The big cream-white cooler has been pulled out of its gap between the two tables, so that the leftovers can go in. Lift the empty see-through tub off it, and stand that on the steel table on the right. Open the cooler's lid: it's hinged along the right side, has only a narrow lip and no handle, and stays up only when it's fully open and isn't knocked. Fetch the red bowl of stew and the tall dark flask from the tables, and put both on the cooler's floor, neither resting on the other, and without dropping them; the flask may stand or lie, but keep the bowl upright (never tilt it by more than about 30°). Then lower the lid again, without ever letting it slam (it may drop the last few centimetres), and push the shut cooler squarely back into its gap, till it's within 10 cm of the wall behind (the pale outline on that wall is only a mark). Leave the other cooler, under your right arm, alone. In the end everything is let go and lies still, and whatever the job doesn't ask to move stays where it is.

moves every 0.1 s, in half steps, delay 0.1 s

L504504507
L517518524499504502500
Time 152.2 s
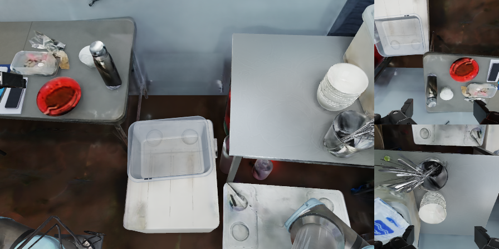C562 R615629340504587548400501507088 L383627351501586551400500503087

L539538551498508507500
L569568585495514512500
L602602613494522516500
L637638635493528521500
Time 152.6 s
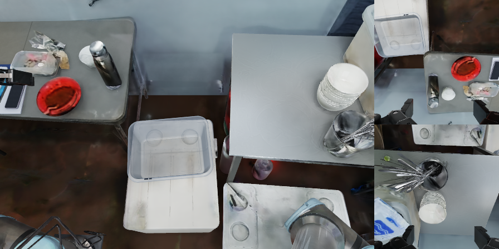C562 R615629340504587548400501507088 L388632358501587550400497507087

L671674646492534523500
L643646612493528519500
L666674606494532522500
L690706593495536526500
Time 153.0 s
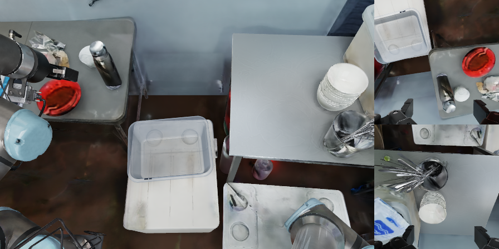C562 R615629340504587548400501507088 L406651374499588547403489520087

L654670570496530522500
L682708558497536526500
L634658536497528519500
L661700520497534526500
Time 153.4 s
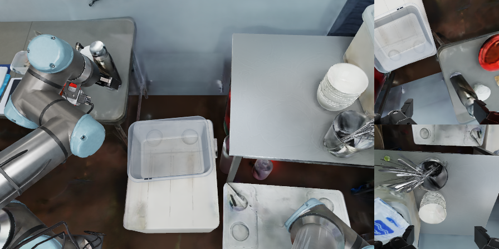C562 R615629340504587548400501507088 L426673383497589545408480533087

L682742498498542532500
L649702492499536527500
L663738466500542531500
L616676468502532522500
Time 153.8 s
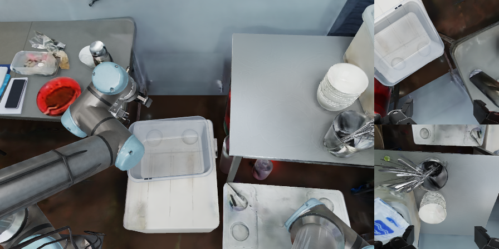C562 R615629340504587548400501507088 L446698384493589546417470547087

L625710441504538528500
L626738414505546532500
L599696423505538526500
L593716400506544529500
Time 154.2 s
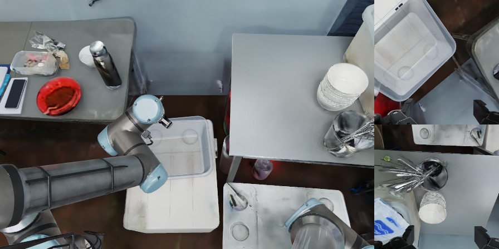C562 R615629340504587548400501507088 L461724377491587548430460559087

L573720380509548533500
L551674401507540527500
L537680386510544528500
L519672381512548530500
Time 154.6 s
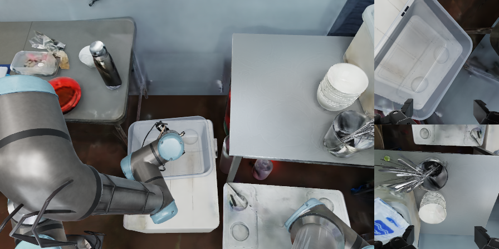C562 R615629340504587548400501507088 L470748364489584552446451569087

L504672372513552532500
L487660371515554533500
L473638381517552531500
L463612396518550528500
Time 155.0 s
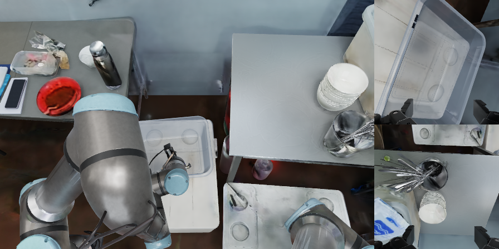C562 R615629340504587548400501507088 L470768349491580559469441575087

L460588414517544524500
L461564432514538521500
L465544449513530517500
L474528466510522512500
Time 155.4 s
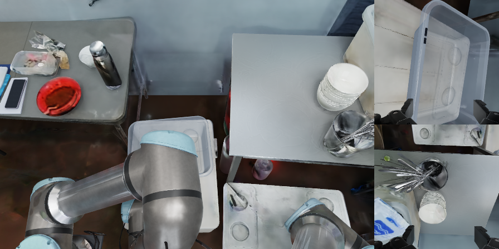C562 R615629340504587548400501507088 L466779339494575566488434574087

L482516478507514509500
L490510488504508505500
L494504493
L497502497
